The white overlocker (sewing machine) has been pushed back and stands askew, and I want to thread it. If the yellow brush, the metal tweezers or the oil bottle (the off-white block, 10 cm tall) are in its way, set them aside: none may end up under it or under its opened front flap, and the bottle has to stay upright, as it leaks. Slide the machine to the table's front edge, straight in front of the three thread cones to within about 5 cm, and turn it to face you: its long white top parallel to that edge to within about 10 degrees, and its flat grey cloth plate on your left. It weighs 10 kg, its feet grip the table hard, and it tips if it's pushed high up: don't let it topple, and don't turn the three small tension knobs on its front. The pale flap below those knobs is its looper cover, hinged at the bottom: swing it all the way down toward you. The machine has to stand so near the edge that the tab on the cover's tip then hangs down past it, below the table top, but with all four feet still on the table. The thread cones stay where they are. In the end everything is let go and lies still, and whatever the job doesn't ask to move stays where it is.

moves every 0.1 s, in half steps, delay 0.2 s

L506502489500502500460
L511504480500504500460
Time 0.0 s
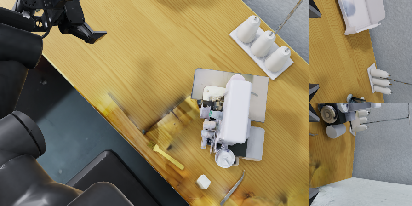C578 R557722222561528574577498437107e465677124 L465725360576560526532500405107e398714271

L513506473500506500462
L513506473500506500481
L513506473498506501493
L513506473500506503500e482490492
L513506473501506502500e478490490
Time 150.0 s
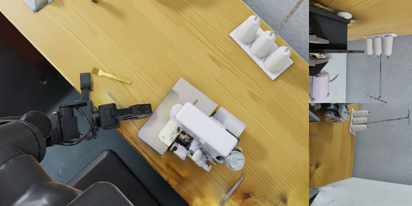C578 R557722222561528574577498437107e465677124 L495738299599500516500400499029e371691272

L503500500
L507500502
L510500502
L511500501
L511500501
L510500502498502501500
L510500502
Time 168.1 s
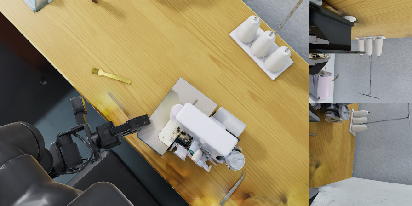C578 R557722222561528574577498437107e465677124 L493738292593500537500400500027e372692254

L501500502500500500485
L501502502500500500493
L501502502500500500493
L501502502500500500492
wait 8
L504496499
L507490499500500497492
L509484498500502494493
L512478495502502493493
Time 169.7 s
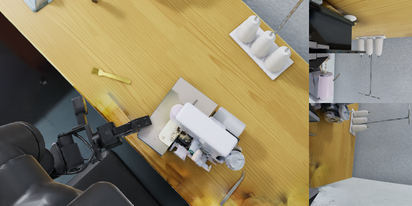C578 R557722222561528574577498437107e465677124 L494738292593500537500400500008e372693253

L515472495503504492493
L516466494504504489493
L516466494504504489493
L516466494504504489493
L516466494504504489493
L516466494504504489493
L516466494504504489493
L516466494504504489493
L516466494504504489493
L516466494504504489493
L518464493504504489493
L518462493504504489493
L519460491504504489493
L519458491504504489493
L521456490504504489493
L522454489505506488493
L522452489505506488493
L524450487505506488493
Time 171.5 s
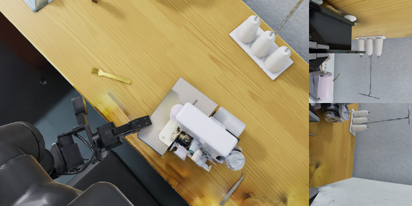C578 R557722222561528574577498437107e465677124 L494738292593500537500400500008e372693253

L524448487505506488493
L526448488507506486493
L525448489505506485493
L524448487505506485493
L524450487505506485493
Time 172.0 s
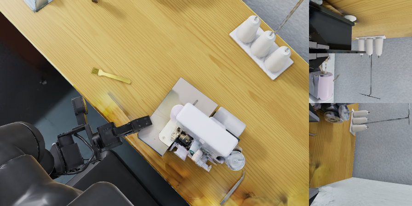C578 R557722222561528574577498437107e465677124 L494737292593501537501400499008e372693253

L525450489504506486493
L525448489504506486493
L524448487505506485493
L524450487505506485493
L500500500500500500493
L500500500
L498504501
L498504501
hold
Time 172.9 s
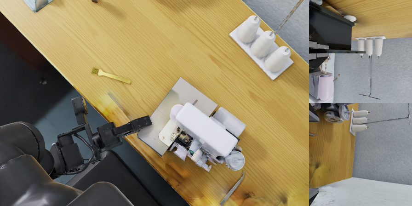C578 R557722222561528574577498437107e465677124 L494738292593501537501400499008e372693253

hold
hold
L503498500500502497493
L504492499502502496493
L506488498503502495493
L510482496503502495493
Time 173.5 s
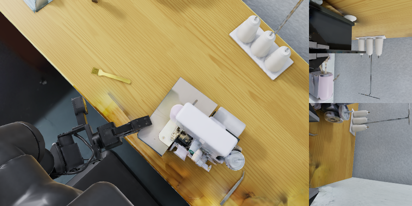C578 R557722222561528574577498437107e465677124 L494738292593500537500400500008e372693254

L512478495502504493493
L515474495503504492492
L515474495503504492492
L515474495503504492492
L515474495503504492492
L515474495503504492492
L515474495503504492492
L515474495503504492492
L515474495503504492492
L515474495503504492492
L516472494503504492492
L516470494503504492492
L516468491503504492492
L516468491502504490492
L519466491504504489492
L518464490504504489492
L519462489504506489492
L519460489504506489492
L521458487505506488492
L521456487504506486492
L522456486504506486492
L522454486504506486492
L522454486504506486492
L522454486504506486492
L522454486504506486492
L522454486504506486492
L522454486504506486492
L522454486504506486492
L522454486504506486492
L522454486504506486492
L524452487504506486492
L524452487505506488492
L524450487505506488492
L524450487505506488492
L524448487507506486492
L524448487507506486493
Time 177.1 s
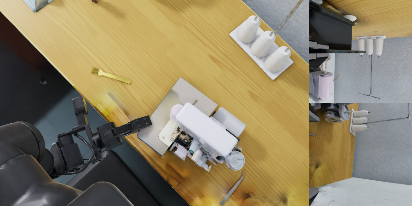C578 R557722222561528574577498437107e465677124 L494738292593500536500400499008e372693254

L525446489507506486493
L525444489507506486492
L525446489507506486492
L523446490507506486493
L523446490507506486493
